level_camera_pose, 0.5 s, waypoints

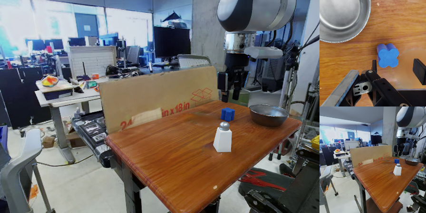R 248 182 582, -4 100 -2, -84 -4 -54, 59. Camera 263, 0 34 94, 100 1 0
R562545395496600498416496446059

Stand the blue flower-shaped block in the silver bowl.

R562559398501600500417501445060
